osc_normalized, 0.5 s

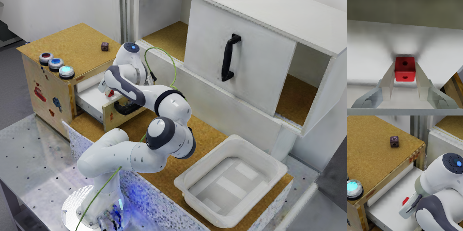R 285 297 136, -4 44 -90, -100 -9 0, 33. Camera -639 -867 1262, 59 48 -65, 67 -74 6

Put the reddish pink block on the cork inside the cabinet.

[0.079, -0.012, 0.502, 0.000, -0.005, -0.311, 1.00]
